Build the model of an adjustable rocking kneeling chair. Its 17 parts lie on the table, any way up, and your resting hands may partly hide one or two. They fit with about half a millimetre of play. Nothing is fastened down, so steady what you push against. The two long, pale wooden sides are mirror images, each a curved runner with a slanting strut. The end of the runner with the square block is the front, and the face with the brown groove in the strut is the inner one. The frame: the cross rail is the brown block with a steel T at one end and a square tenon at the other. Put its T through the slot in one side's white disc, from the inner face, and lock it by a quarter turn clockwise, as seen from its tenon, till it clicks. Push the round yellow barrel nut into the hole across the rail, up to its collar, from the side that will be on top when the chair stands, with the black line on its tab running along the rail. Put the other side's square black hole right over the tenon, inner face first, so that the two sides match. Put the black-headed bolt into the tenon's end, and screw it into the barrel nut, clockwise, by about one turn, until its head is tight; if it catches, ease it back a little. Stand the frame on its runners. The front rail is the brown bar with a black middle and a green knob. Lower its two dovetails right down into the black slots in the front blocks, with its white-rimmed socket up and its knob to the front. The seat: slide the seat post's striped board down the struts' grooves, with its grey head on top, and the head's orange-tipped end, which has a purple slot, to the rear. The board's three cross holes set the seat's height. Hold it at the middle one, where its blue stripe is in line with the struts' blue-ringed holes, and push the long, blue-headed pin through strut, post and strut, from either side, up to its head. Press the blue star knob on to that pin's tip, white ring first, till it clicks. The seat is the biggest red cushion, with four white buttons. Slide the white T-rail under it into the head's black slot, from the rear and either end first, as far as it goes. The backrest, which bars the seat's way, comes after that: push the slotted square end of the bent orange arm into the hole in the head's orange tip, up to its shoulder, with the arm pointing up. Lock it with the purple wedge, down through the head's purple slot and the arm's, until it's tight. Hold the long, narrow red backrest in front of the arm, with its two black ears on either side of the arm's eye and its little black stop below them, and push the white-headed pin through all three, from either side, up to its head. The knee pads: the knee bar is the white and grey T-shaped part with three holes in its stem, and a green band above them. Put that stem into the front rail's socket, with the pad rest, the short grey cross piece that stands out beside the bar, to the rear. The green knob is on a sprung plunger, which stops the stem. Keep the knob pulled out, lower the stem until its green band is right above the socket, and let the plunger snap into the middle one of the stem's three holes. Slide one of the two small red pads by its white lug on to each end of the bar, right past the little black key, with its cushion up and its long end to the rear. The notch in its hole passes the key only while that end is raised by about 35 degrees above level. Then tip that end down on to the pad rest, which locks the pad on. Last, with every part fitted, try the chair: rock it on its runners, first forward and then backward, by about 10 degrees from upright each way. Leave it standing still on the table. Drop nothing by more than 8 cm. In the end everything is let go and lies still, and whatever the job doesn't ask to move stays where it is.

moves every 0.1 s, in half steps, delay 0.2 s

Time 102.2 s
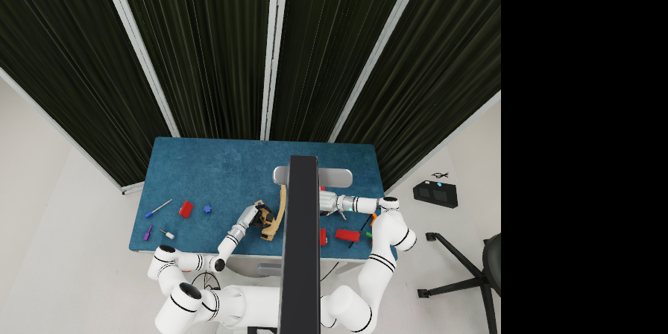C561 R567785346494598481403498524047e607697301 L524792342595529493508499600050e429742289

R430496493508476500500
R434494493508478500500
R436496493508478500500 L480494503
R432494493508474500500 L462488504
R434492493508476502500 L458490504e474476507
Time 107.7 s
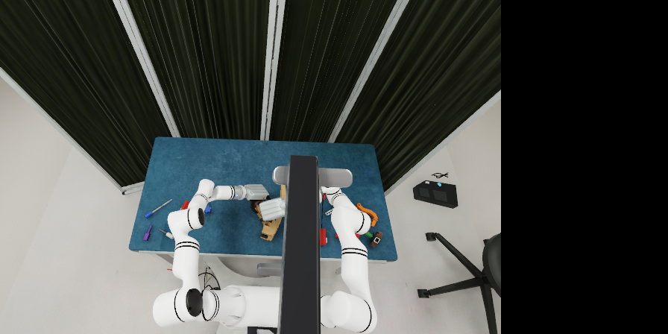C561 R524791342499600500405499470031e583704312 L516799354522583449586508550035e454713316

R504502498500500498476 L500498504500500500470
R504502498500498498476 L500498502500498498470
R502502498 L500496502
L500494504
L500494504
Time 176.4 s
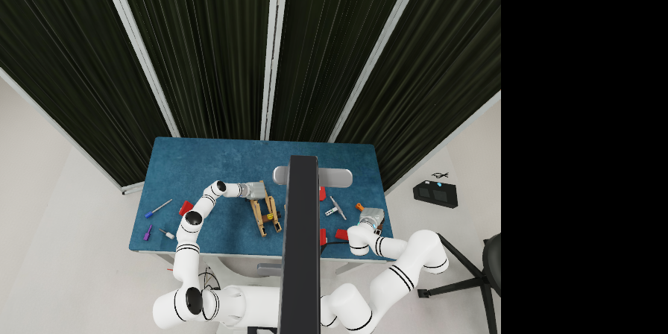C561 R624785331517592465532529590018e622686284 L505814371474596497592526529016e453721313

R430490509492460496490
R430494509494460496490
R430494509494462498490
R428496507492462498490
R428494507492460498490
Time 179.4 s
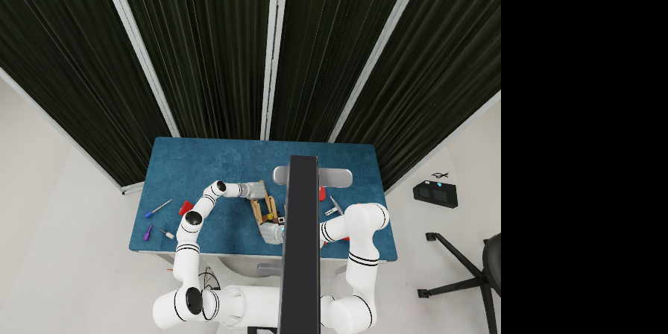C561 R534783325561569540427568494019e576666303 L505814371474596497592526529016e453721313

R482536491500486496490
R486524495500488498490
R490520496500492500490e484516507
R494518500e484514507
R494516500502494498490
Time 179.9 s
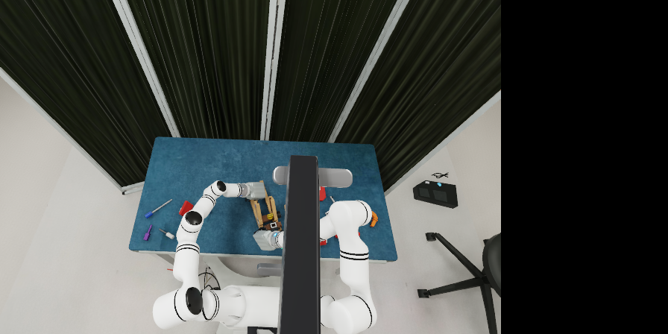C561 R530792323558568545429569486019e570673307 L505814371474596497592526529016e453721313

R494514502
R494514502500496498490
R496514500
R496512500
R496508500
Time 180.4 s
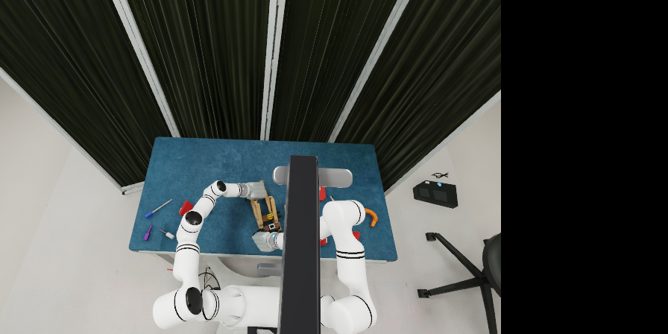C561 R529796323557567547431570483019e567677309 L505814371474596497592526529016e453721313

hold
hold
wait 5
R504500504504498502490
R510500506506498504490
R510500500
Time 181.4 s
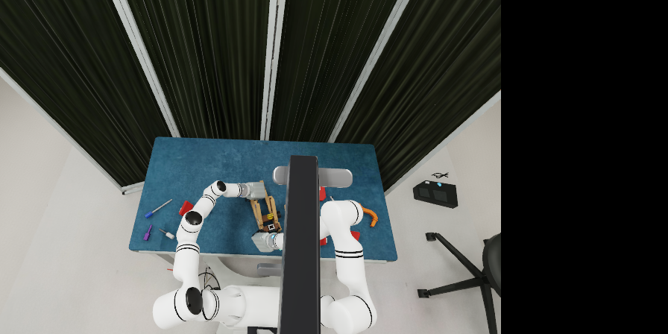C561 R529797323556567548431570484019e568678309 L505814371474596497592526529016e453721313

hold
hold
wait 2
R500504502498500498490
R498508502
R498510504
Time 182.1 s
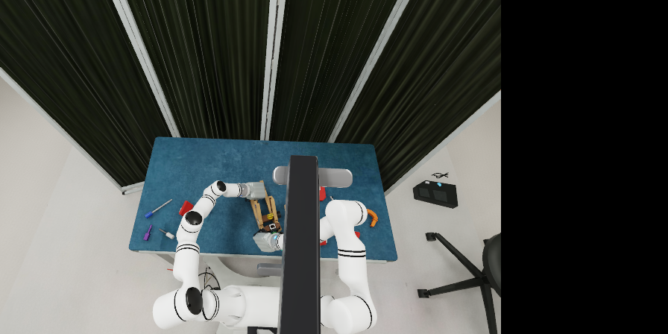C561 R530797323556567549430570484019e570680310 L505814371474596497592526529016e453721313

R500512500
R502514500
R502516500
R500500500
R500500500
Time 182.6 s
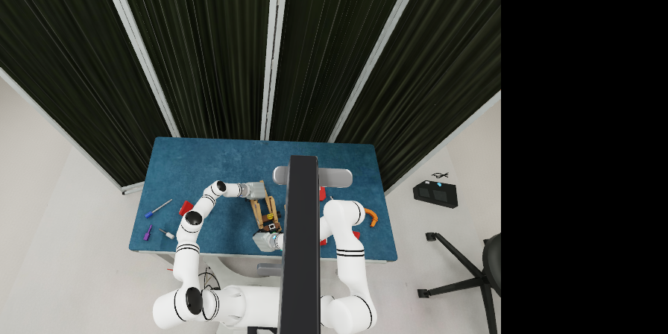C561 R530799324556567549430570484019e570681310 L505814371474596497592526529016e453721313

hold
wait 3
R500498500
R500494500
R500494500500500498490
R502494500498500496490
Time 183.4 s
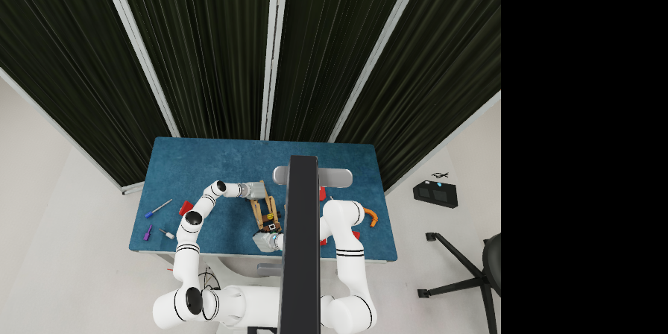C561 R530799324556567549431570484019e569681310 L505814371474596497592526529016e453721313

hold
hold
hold
hold
hold
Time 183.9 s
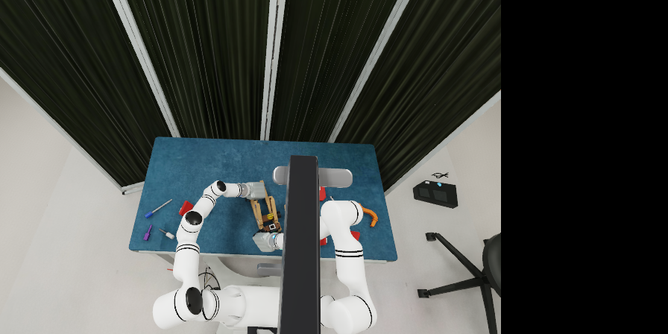C561 R530798324557566548432571483019e567679310 L505814371474596497592526529016e453721313

hold
R500502500498500498490
R498502500496498496490
R498504500
R500508498
R500514498
R500516498
R500512498
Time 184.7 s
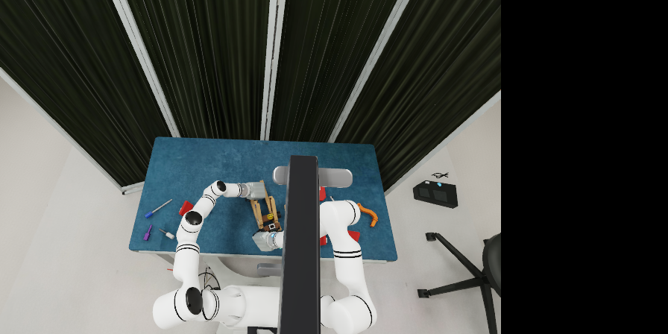C561 R530799324558566547433572482018e565679309 L505814371474596496592526529016e453721313

R498512500
R500500500
R500500500
hold
hold
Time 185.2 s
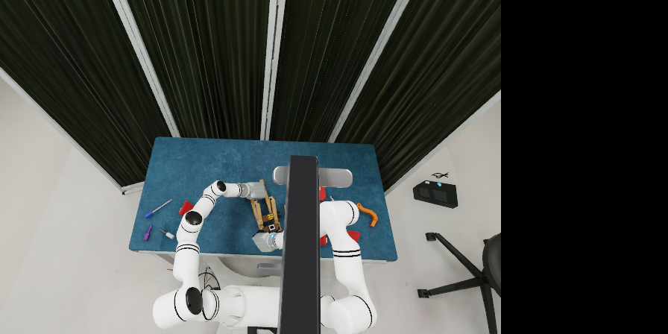C561 R530801324558566547433572482019e566681310 L505814371474596496592526529016e453721313

hold
R500502500498498502490
R502502502
R500506502
R500512502
R500512500
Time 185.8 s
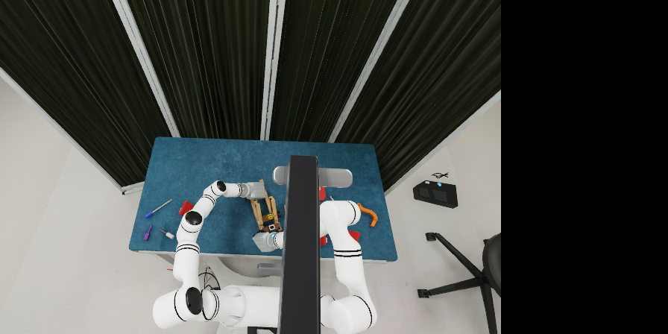C561 R530801324557567547432571480019e567681310 L505814371474596497592526529016e453721313

R500512500
R500514502
R500514500
R500514500
R500516502
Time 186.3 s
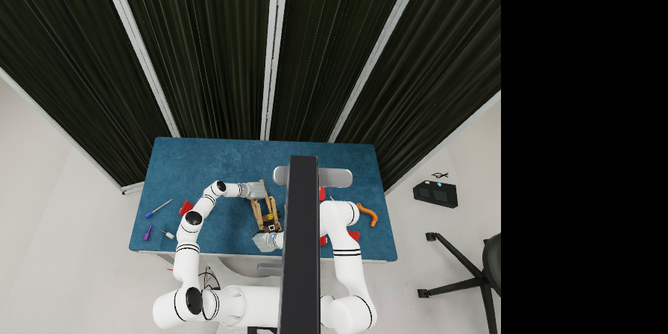C561 R530805324557567547432571480019e567684311 L505814371474596497592526529016e453721313

R500512500
R500500500
R500500500
hold
hold
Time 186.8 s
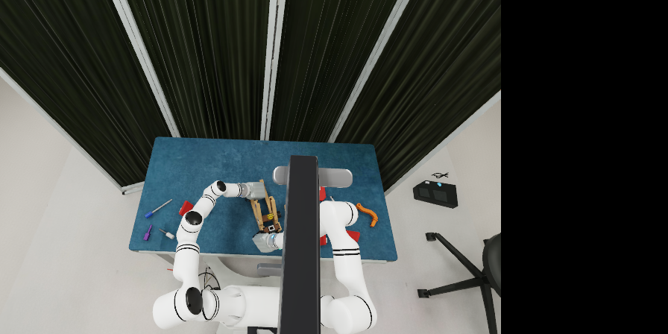C561 R530806324557567547432571480019e567686312 L505814371474596497592526529016e453721313

R500500500500500500535
R500500500500500500535
R500500500500500500521
R500500500500500500506
hold
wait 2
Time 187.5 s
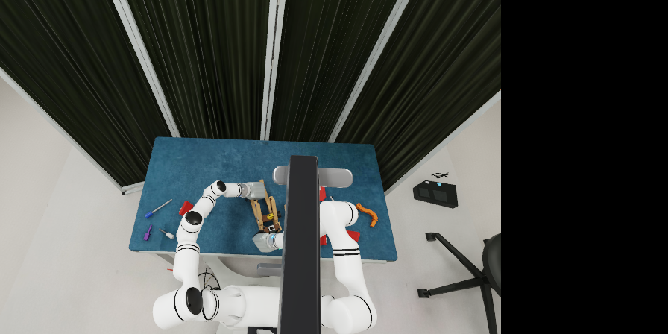C561 R530806324557567547432571481041e566685311 L505814371474596497592526529016e453721313

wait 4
R485484487
R471466475
R479452471 L500500500500500500533
R499448480 L500500500500500500533
R526446493502504502527 L500500500500500500520
R540446502502508504527 L500500502500500500506
R541458514502520510515
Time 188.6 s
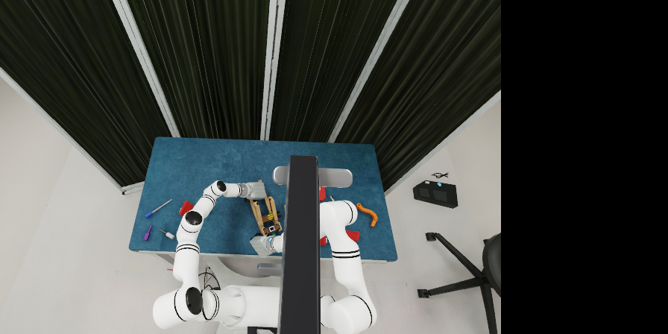C561 R528796319557567547432571481053e566678309 L505814371474596496592526529035e453721313

R529470523505530514505
R523476527507534516500 L508474502
R521478527507534518500 L514450503
R523478527507534518500 L496438510
R523478527507534518500 L479438515
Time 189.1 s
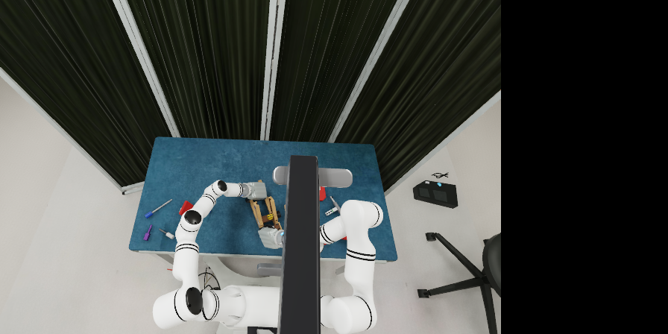C561 R536788325559572536422563502064e581674307 L507809370475597495592526528036e450718314

R521480525507534518500 L456446510504496502507
R519480525507532516500e532510492 L438452507504492500507
R513486515504520510500e514502495 L448472506502492502505
R513486517506520510500 L444484505504482500500
R517486517505526514500 L438490493504474496500
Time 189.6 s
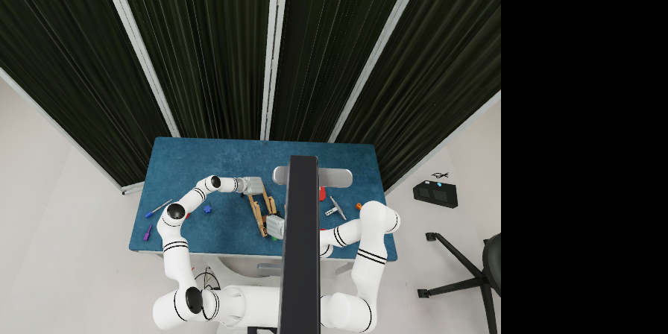C561 R541783331557579524418551527064e592678305 L498797371475597496591525532039e439706314

R515488515504520510500 L438494499504478498500
R513488515504520510500 L436494501504476498500
R515484517505526514500 L433494491504470494500
R513488515504522510500 L438498497504474496500
R513492515504522510500 L436496499504472498500
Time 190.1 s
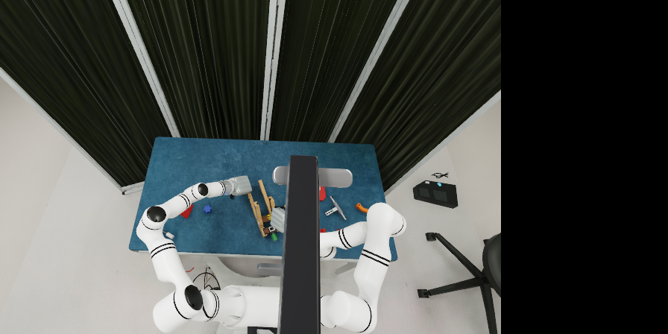C561 R545780336553584516421541546064e597681304 L485795368480598493584521550039e426701309

R513494517505526514500 L433496491504470496500
R513496513503520512500 L438498495504474498500
R513502513503520512500 L438496495504474496500
R515506517505526514500 L433494491504470494500
R513506515504522510500 L440496495502474496500
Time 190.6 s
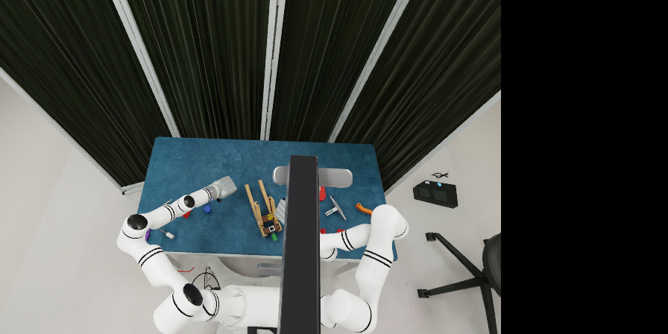C561 R548778340546588509428532562065e601686303 L472794366485599492572516568039e415699301

R511510516504522510500 L440494495504474496500
R513514519505528514500 L435494491504470494500
R513514515505522512500 L440498493502474496500
R513514515505520512500 L440494495504474496500
R515518519505526514500e498534504 L435492491504470496500
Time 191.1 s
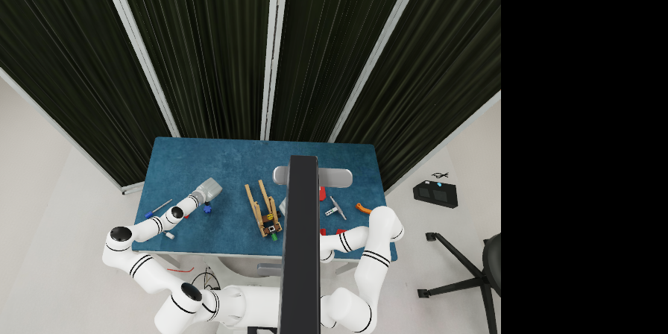C561 R552781344539592504441522577065e602694304 L456794364491599491554512583039e407699292

R515514515502522510500e494526504 L440496493504474498500e483492475
R513514513502520510500 L442498493504474496500
R513518519505528514500 L431500489504472498500
R513514515504522510500 L440500493502476498500
R511514514504520510500 L444500495504476498500
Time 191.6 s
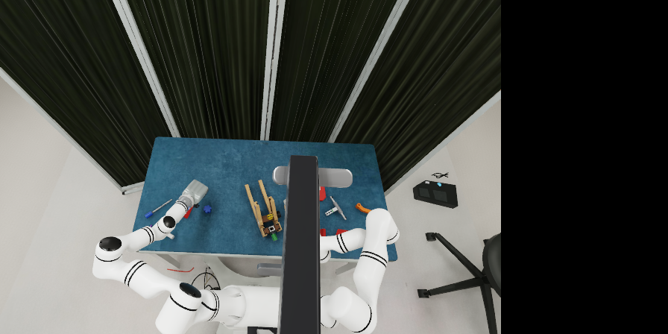C561 R555784349529596500457513589065e602702304 L442793361498600492533508594039e402699284

R511514516505522512500 L445502491504474496500
R513514515503522512500 L441506491504474496500
R504508508502512508500 L470502495502486498500
R506506508502510504500 L476504497502490498500
R504508506502510506500 L474504495502488498500
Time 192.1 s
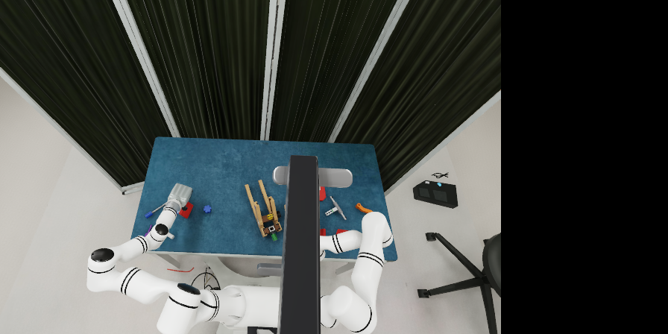C561 R558787353521598500471507596065e602709304 L430794360502600495515505599039e399701277

R506508506500512506500 L470504495502488498500
R504506506500510504500 L476502497502490498500
R502504506502508504500 L480502499500492500500
R502504504502506504500 L482502499500492500500e500498500
R502506504500506504500 L482502499502492500500
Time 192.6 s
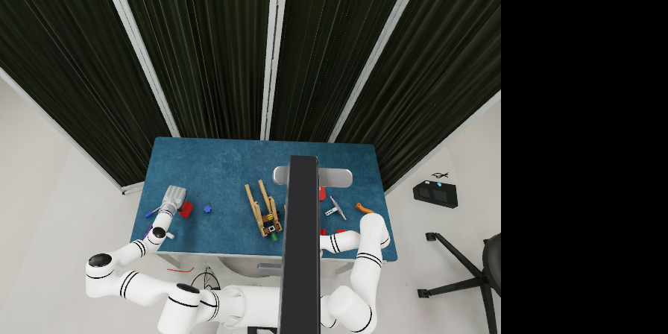C561 R559789355518598500479504598065e601712304 L425795359504600496507504600039e398703274

R504506504500506504500 L480502497502492500500
R502504502500506504500 L482502497500492498500
L490500500
L494500500
L496498500
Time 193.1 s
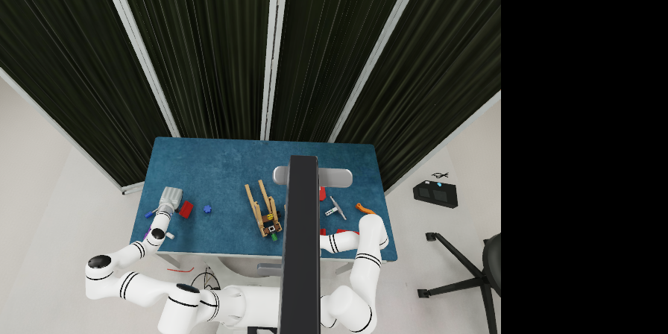C561 R560789355515599500483503599065e601714303 L422795358506600496502504600039e398703273

L496498502
L496498502
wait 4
R506508510502512506500 L468504496502486498500
R515516519505524512500 L439510491504474496500
R515514515504520510500 L443512489504476498500
R508524510502512506500 L447510489502476496500
R504538508502508504500 L441512489504472494500
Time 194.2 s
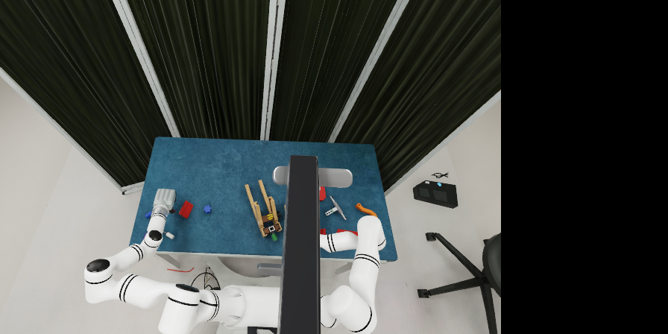C561 R562792358509600500495500600065e600718303 L413796357508600499489502599039e397705270

R504534502 L443510489502474496500
R500518498 L447512487502476496500
L441512489504472494500
L445512489502476496500
L449510488502476496500e500504500
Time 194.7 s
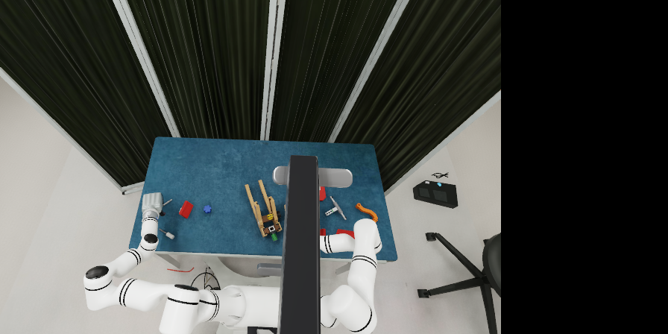C561 R563797359507600501499499600065e599722302 L399799354512599504466500594039e397708267

L439512489504470494500
L445512489502476498500
L457512490502480496500
L462510494502480496500
L457510490502480496500
